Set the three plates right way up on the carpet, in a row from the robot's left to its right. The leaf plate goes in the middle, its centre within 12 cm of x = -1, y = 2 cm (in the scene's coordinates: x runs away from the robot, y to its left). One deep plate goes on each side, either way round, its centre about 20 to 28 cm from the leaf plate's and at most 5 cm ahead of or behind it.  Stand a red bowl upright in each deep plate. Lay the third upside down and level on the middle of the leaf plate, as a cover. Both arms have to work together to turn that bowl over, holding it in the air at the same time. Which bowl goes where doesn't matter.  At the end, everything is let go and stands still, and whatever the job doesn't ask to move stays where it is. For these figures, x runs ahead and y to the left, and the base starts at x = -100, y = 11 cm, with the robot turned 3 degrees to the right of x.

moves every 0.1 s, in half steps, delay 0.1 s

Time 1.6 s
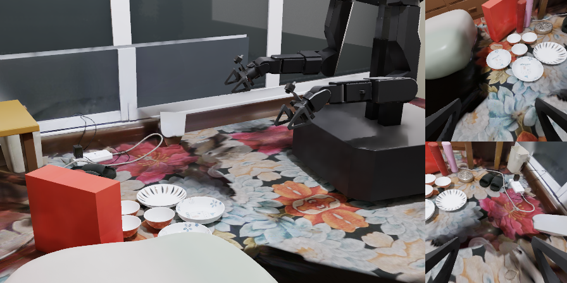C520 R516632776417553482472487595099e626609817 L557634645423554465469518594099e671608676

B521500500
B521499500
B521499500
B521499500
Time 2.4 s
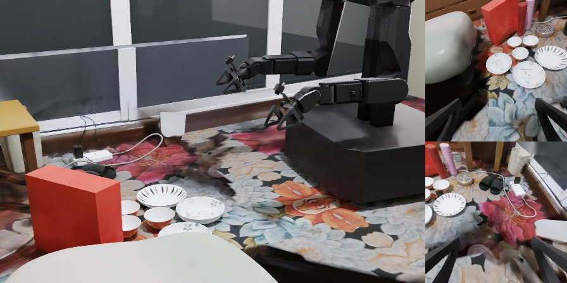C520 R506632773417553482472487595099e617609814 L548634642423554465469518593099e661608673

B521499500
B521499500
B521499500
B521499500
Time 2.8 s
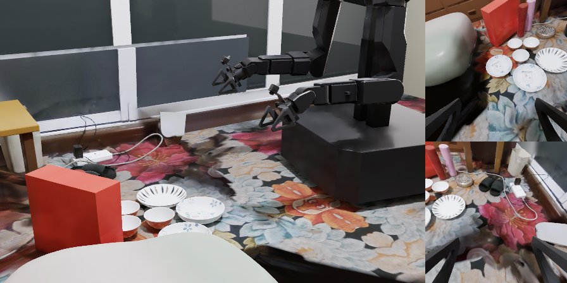C520 R502632771417553482472487595099e612609813 L543634641423554465469518593099e657608671

B520499500
B520499500
B520499500
B520499500
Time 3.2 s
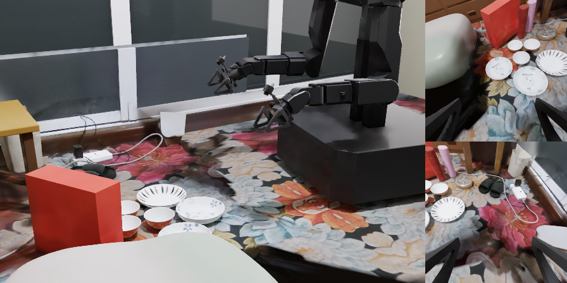C520 R497632770417553482472487595099e607609811 L538634639423554465469518593099e652608670

B521499500
B521499500
B521499500
B521499500
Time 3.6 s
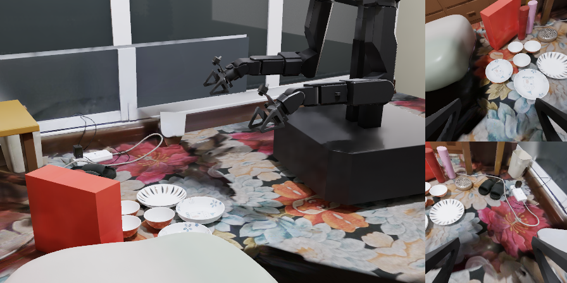C520 R492632768417553482472487595099e603609810 L534634638423554465469518593099e647608668

B520499500
B520499500
B520499500
B520499500
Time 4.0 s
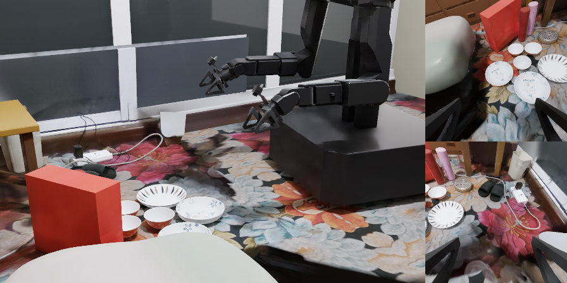C520 R487632767417553482472487595099e598609808 L529634636423554465469518593099e643608667

B520499499
B521499500
B521499500
B521499500
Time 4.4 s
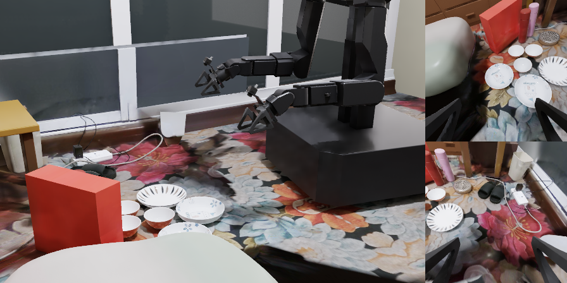C520 R483632766417553482472487595099e593609807 L524634635423554465469518593099e638608665

B521499500
B520499500
B520499500
B520499500
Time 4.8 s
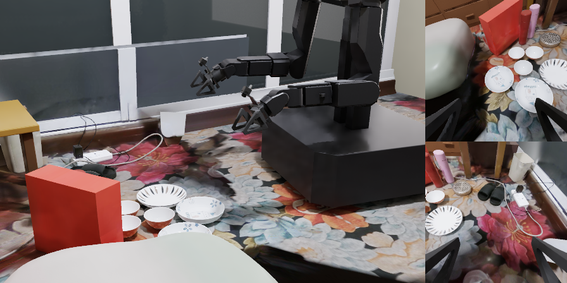C520 R478632764417553482472487595099e589609805 L520634633423554465469518593099e633608664

B520499500
B520499500
B521498500
B521498500
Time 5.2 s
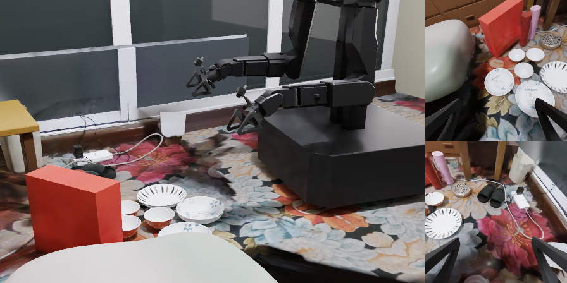C520 R473632763417553482472487595099e584609804 L515634632423554465469518593099e629608662

B521498500
B521499500
B520499500
B520499500
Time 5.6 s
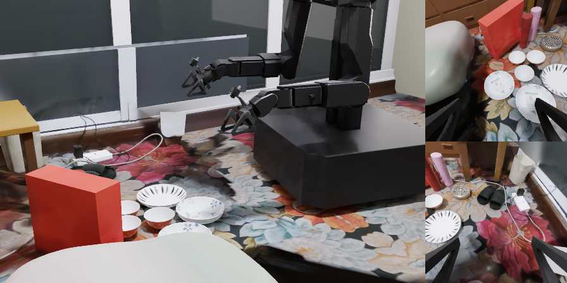C520 R469632761417553482472487595099e579609802 L510634630423554465469518593099e624608661

B520499500
B520499500
B521499500
B521499500
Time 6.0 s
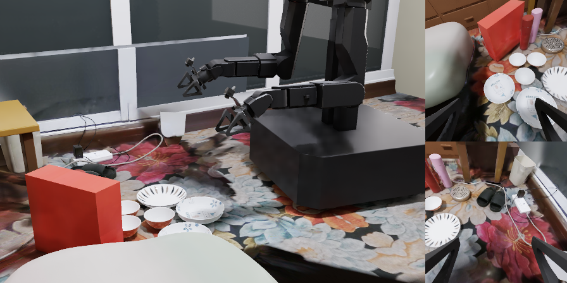C520 R464632760417553482472487595099e575609801 L506634629423554465469518593099e619608660

B521499500
B521499500
B520499500
B520499500
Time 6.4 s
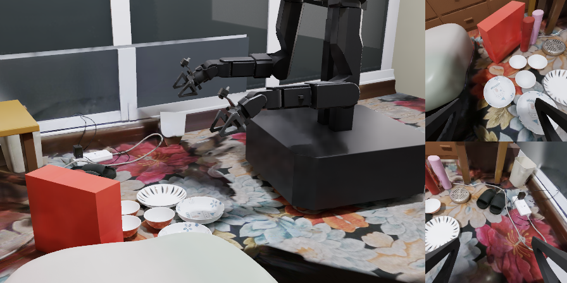C520 R459632758417553482472487595099e570609799 L501634627423554465469518593099e614608658

B520499500
B520499500
B520499500
B521499500
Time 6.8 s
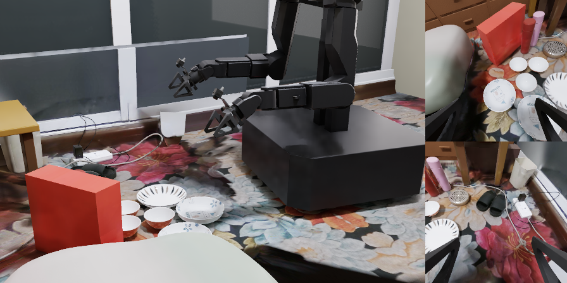C520 R455632757417553482472487595099e565609798 L496634626423554465469518593099e610608657

B521499500
B521499500
B521499500
B520499500
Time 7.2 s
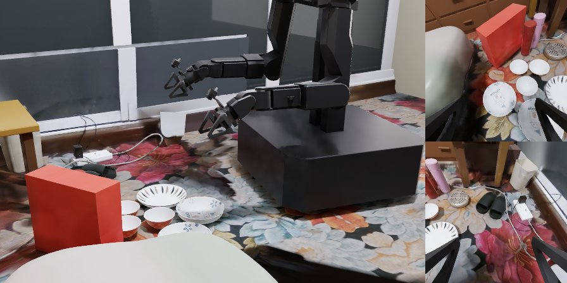C520 R450632755417553482472487595099e560609796 L491634624423554465469518593099e605608655

B520499500
B520499500
B520499500
B520499500
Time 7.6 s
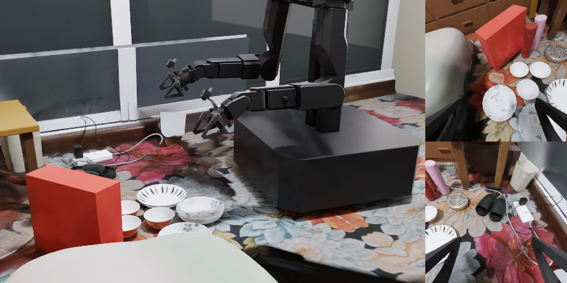C520 R445632754417553482472487595099e556609795 L487634623423554465469518593099e600608654

B521498500
B521498500
B521498500
B521499500
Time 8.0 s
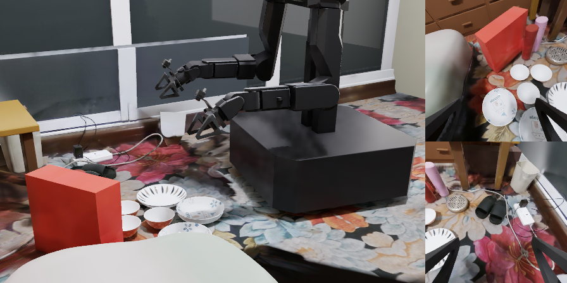C520 R440632752417553482472487595099e551609794 L482634622423554465469518593099e596608652

B520499500
B520499500
B520499500
B520499500
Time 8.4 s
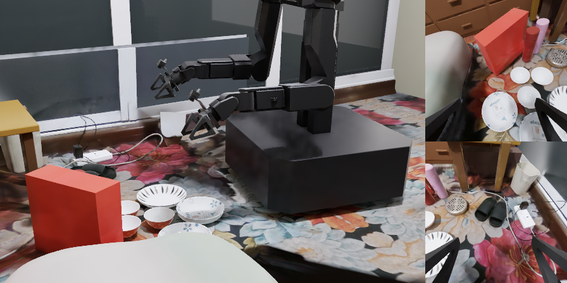C520 R436632751417553482472487595099e546609792 L477634620423554465469518593099e591608651

B521499500
B521499500
B521499500
B521499500
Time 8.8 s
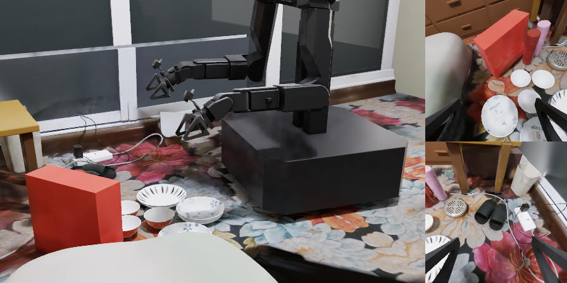C520 R431632749417553482472487595099e542609791 L473634619423554465469518593099e586608649

B520499500
B520499500
B520499500
B520499500
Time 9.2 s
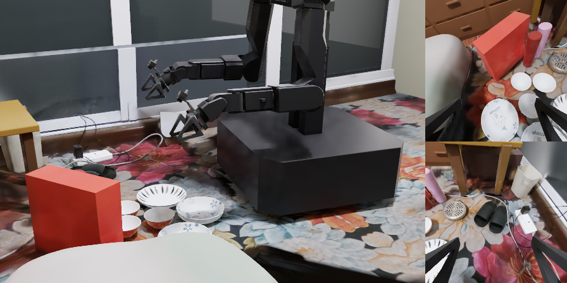C520 R426632748417553482472487595099e537609789 L468634617423554465469518593099e581608648

B520499500
B521499500
B521499500
B521499500
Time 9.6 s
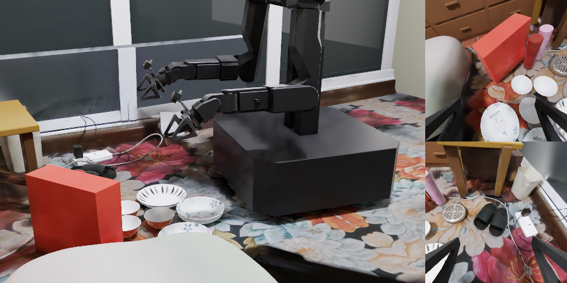C520 R422632746417553482472487595099e532609788 L463634616423554465469518593099e577608646

B521499500
B520499500
B520499500
B515499500
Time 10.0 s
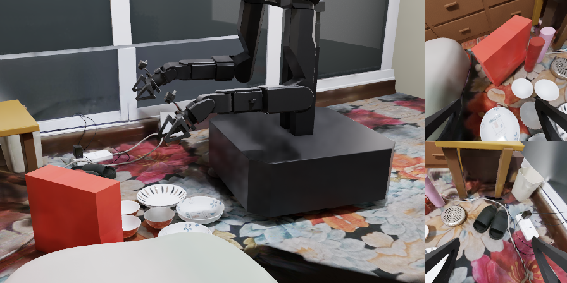C520 R417632745417553482472487595099e528609786 L458634614423554465469518593099e572608645

B510499500
B506499500
hold
hold
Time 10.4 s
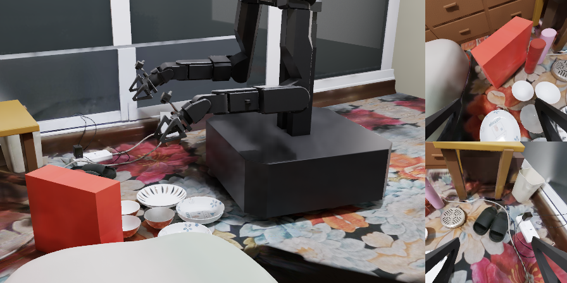C520 R414632744417553482472487595099e525609785 L456634613423554465469518593099e569609644

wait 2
R500512500e500514500 L500512500e500514500
R500526500e500528500 L500526500e500528500
R500540500e500540500 L500540500e500540500
R500554500e500552500 L500554500e500552500
R500564500e500562500 L500562500e500562500
R500570500e500570500 L500570500e500570500
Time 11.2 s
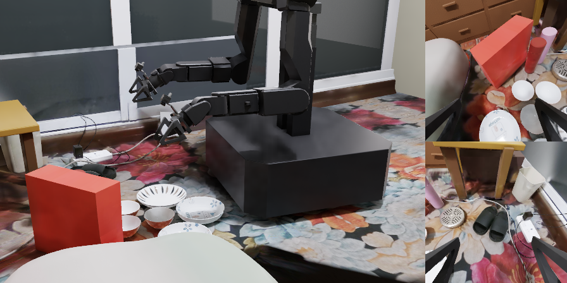C520 R414634744417552482472487595099e525611785 L456636613423553465469518593099e569610644

R502578501e500578500 L500578500e500578500
R501584504e499584502 L502584501e501584498
R501584503e499592502 L502584501e501592498
R501586503e499600502 L501582503e501600498
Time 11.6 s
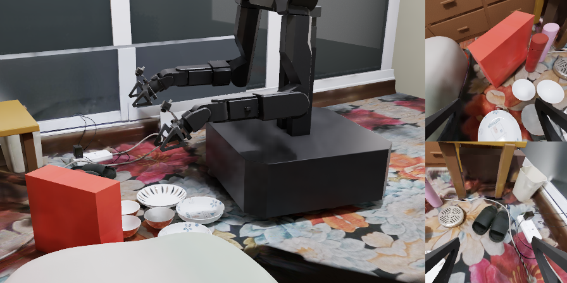C520 R414640744416552482471487595099e525614785 L456642613423553465470518594099e569614644

R502586501e499608504 L501584503e501608498
R504586501e498616506 L502584501e502616494
R504584501e498624508 L502584501e502624492
R501584503e497630510 L500582500e503630490
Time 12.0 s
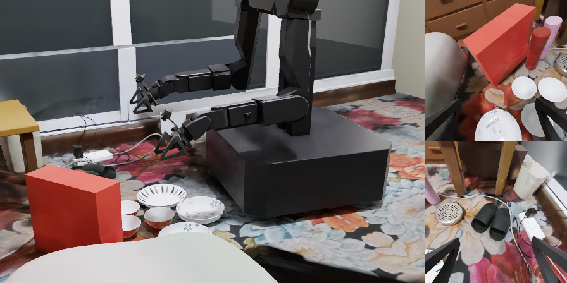C520 R414647744416552482472487595099e525617784 L456649613423553465470518594099e569617645

R502570501e496624511 L499568502e504624489
R502558501e496618513 L497552501e504618487
R500558500e496626513 L496554501e504626487
R498552499e496620513 L496548501e505620485
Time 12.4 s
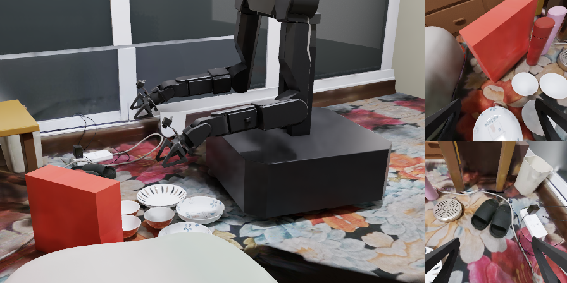C520 R414653745417553482471487595099e525620784 L456655613424554465470518594099e569620645

R500560500e496628513 L496556501e505628485
R500554500e496622513 L496550501e505622485
R500562500e496630513 L496558501e505630485
R500556500e496624513 L496552501e504624487
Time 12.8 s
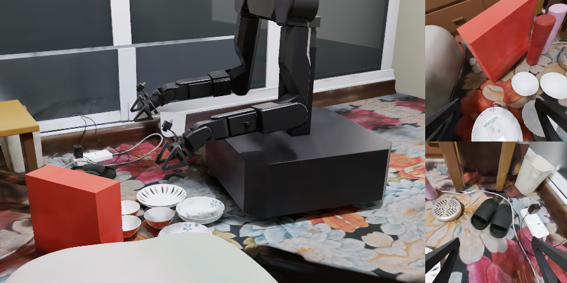C520 R414655744417552482471487595099e525623784 L456657613423554465470518594099e569623645

R500550500e496618513 L497546501e505618485
R500556500e496626513 L496554501e505626485
R498550499e496620513 L496546501e504620487
R500548500e496616513 L496544501e504616487
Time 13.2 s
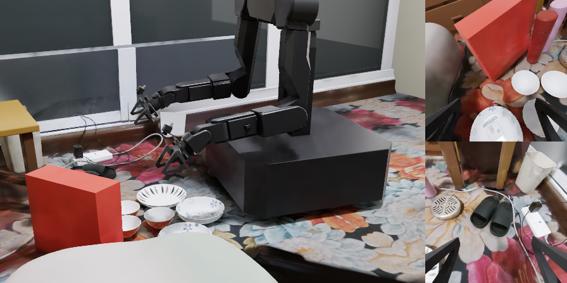C520 R414659745417553483471487595099e525626784 L456660613424554465470518594099e569626645

R498544499e496612513 L496540501e504612487
R498538499e496608513 L494536500e504608487
R498536499e496604513 L496536501e505604485
R498536499e496600513 L496536501e504600487
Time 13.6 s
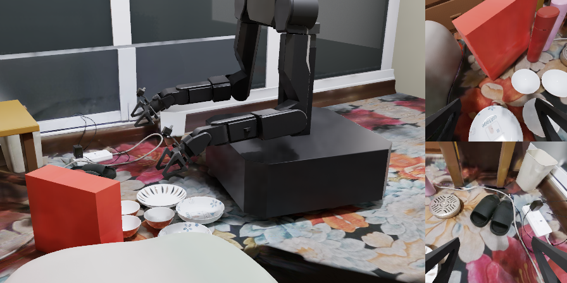C520 R414661744417553483471487595099e525629784 L456662613424555465470518594099e569629645

R498538499e496596513 L496536499e504596487
R498538499e496592513 L496538501e504592487
R499538497e496588511 L497538501e504588487
R499536497e496584511 L498536499e504584487
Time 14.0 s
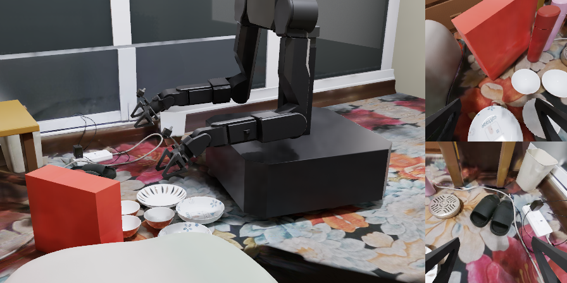C520 R414662744417553483472487595099e525632784 L456663613424554464469518593099e569632645

R498538499e496580511 L498536499e504580489
R498538499e494576511 L498538499e502576488
R498538499e494572511 L499538497e502572488
R498538499e494568511 L499538497e502568488
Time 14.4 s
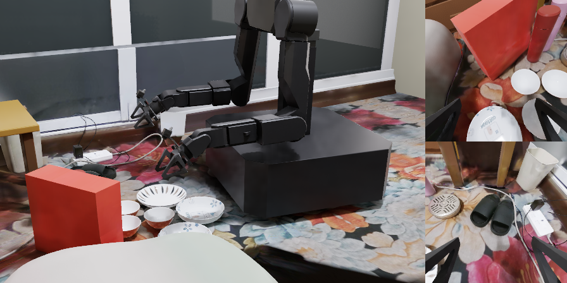C520 R414663744417553483472487595099e525635784 L456664613424554464469518593099e569635645

R499536497e495564509 L499538497e502564488
R498534499e498558508 L498536499e503558490
R498532499e498552508 L497534501e501552490
R498532499e498546506 L498532499e502546492
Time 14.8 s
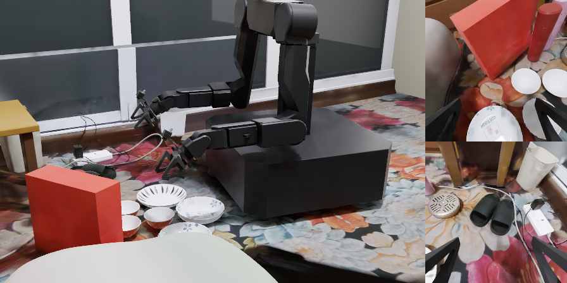C520 R414663744417553483472487595099e525638784 L456665613424554464469517593099e569638645

R498532499e498542506 L498532499e502540494
R501532498e499536502 L501530498e501536496
R501526498e499530502 L501524498e501530496
R501520498e499524502 L499518497e501524496
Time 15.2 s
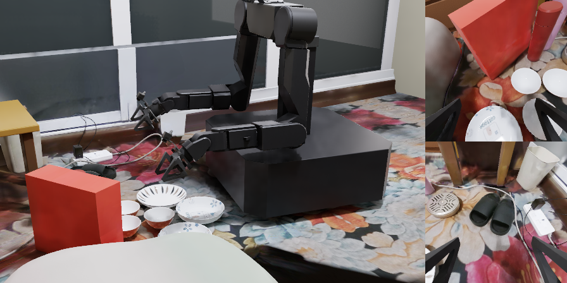C520 R414665744417553483472487595099e525641785 L456667613424554464469518593099e569641644

R501512498 L499512497
R501506498 L501508498
L501504498
hold
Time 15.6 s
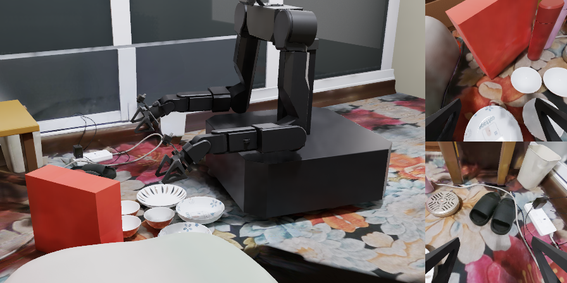C520 R414667744417553483472487595099e525643785 L456669613424554464469518593099e569643644

hold
hold
hold
hold
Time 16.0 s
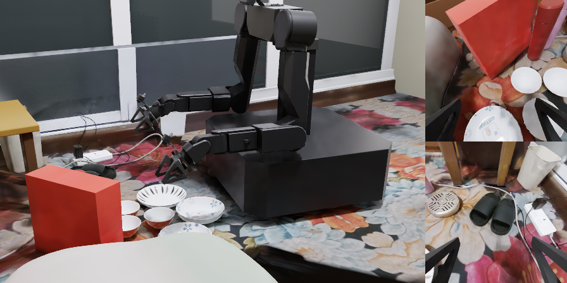C520 R414667744417553483472487595099e525643785 L456669613424554464469518593099e569643644

hold
hold
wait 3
R499502496e498502499
R499500483496498501500e494500500
